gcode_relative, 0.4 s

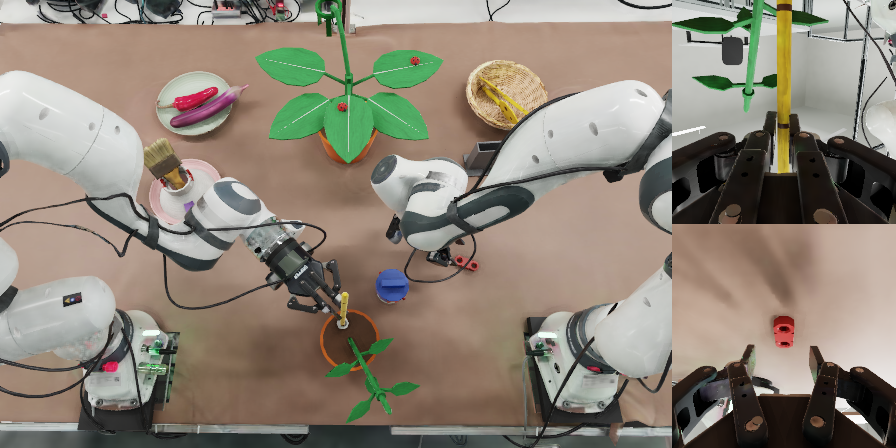R 209 -273 59, -25 -60 -76, 93 -38 0, 53. L 35 18 246, -70 -70 -9, 71 -71 -1, 9. Camera -84 17 1053, 35 1 -94, 0 -100 -1

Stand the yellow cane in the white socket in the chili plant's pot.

T1 G91 G1 X0.0 Y0.0 Z0.0 A0.0 B0.0 C0.0 S52.7
T2 G91 G1 X0.1 Y0.3 Z-10.7 A0.0 B0.0 C0.0 S0.5
